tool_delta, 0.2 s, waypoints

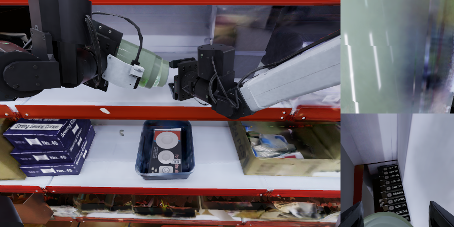R 5 237 477, -52 16 84, 2 98 -18, 64. L -157 158 422, 1 25 97, -41 89 -22, 93. Camera 332, 0 64 77, 100 0 0

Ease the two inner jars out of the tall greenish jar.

R511509498496501497501 L501501500500501500461
